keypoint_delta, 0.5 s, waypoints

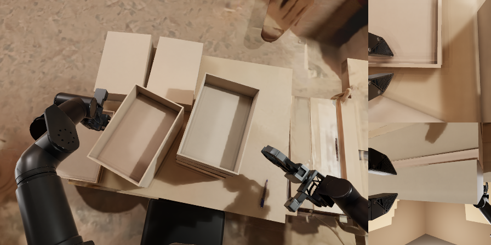R 317 849 145, -76 0 65, 0 -100 0, 31. L -366 1056 284, 0 100 0, 99 0 -13, 28. Camera 1096, 0 96 29, 100 0 0

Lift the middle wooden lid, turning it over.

R500500500500504500500495500 L500500501473501503529501496
